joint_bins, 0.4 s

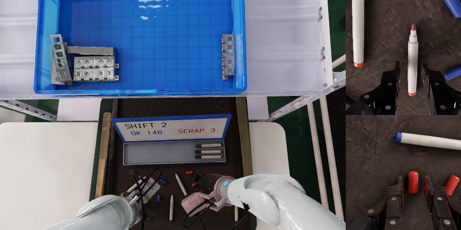R joints 90 -81 -111 44 -70 -46 -9, 382 -26 45, -3 29 -96, 80 58 15, 23. L joints -86 68 95 -77 113 74 -112, 301 182 50, -7 5 -100, -63 -77 0, 24. Camera 452 25 871, 22 6 -97, 5 -100 -5

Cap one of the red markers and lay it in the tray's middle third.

124 129 142 127 114 122 130 63 131 129 128 133 129 125 131 62
